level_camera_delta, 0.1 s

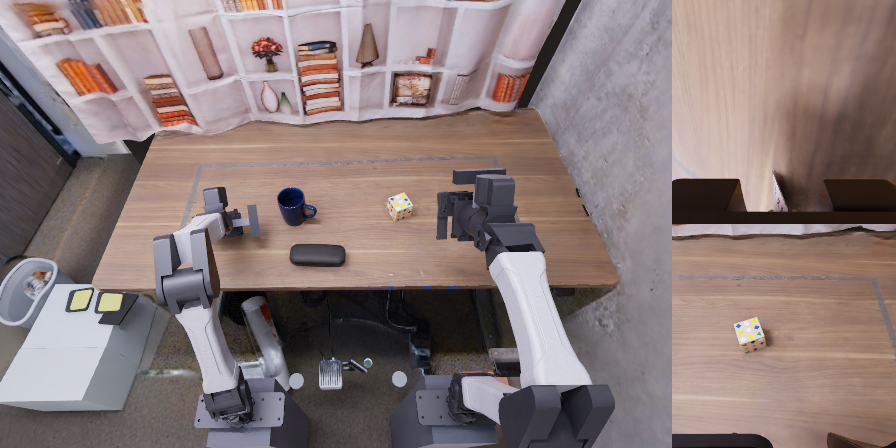R 254 678 445, -2 66 75, 100 0 3, 74. L -407 893 597, -23 83 51, 12 55 -83, 13. Camera 913, -2 83 56, 100 3 0

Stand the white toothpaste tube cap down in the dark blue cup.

R500500500 L502502500500501499496
